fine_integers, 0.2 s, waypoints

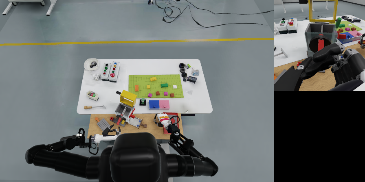R 316 -171 66, 3 72 -69, 99 6 11, 21, tips -71 113 181, -80 165 200, -69 120 145, -87 120 134, -108 124 126. L 247 124 180, 85 -33 -42, -36 -93 1, 33, tips -1 139 171, 4 196 183, 17 143 132, 32 153 122, 53 161 116. Camera 17 -17 1193, 45 -1 -89, -1 -100 0
31576,-17111,6551,-16769,-18613,-8261,2099,-7052,11343,18067,-7976,16503,19997,-6914,11985,14459,-8722,11959,13434,-10787,12400,12637,24668,12369,17983,24498,-4451,15614,3335,-77,13851,17145,428,19589,18336,1661,14345,13166,3230,15267,12224,5309,16107,11593

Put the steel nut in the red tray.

31111,-23345,5059,-18086,-17651,-8673,305,-7052,11342,18067,-7976,16503,19997,-6914,11985,14458,-8722,11959,13434,-10786,12400,12636,24671,12369,17979,24492,-4466,15623,3647,-77,13905,17127,438,19515,18334,1661,14345,13166,3227,15266,12219,5309,16107,11593
